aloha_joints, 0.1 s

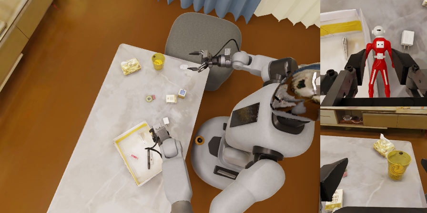R joints -112 66 58 125 32 -6 -16, 381 -352 264, 95 14 -28, 14 -99 -1, 98. L joints -35 -39 97 -116 -93 25 -18, 440 96 176, 35 -38 -85, -74 -67 -1, 38. Camera 361 324 1360, 8 -30 -95, -96 -29 1
[-0.610, -0.683, 1.699, -2.033, -1.623, 0.430, -0.317, 0.39, -1.961, 1.150, 1.008, 2.180, 0.554, -0.106, -0.272, 1.00]

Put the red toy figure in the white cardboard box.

[-0.658, -0.607, 1.750, -2.024, -1.574, 0.422, -0.248, 0.00, -1.961, 1.150, 1.008, 2.180, 0.554, -0.106, -0.272, 1.00]
